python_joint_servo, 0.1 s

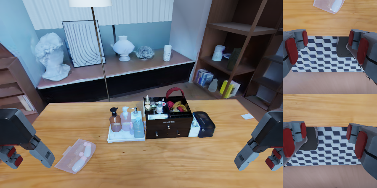R joints -35 72 -116 116 70 -147 -112, 335 -435 281, -2 -1 -100, -5 -100 1, 104. L joints -148 -74 116 -115 -73 148 -72, 340 416 296, 0 -1 -100, -1 -100 1, 106. Torso joints 118. Base. Head 0 36. Camera 74 -1 812, 81 0 -58, 0 -100 -1
right.servo_j([-0.611, 1.249, -2.017, 2.023, 1.224, -2.570, -1.953])
right.gripper.move(0.104)
left.servo_j([-2.586, -1.290, 2.024, -2.012, -1.266, 2.575, -1.264])
left.gripper.move(0.106)
torso.move(0.118)
base.move(0.000, 0.000, 0.000)
head.move(0.000, 0.620)

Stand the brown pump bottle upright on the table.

right.gripper.move(0.105)
base.move(0.009, -0.004, -0.006)
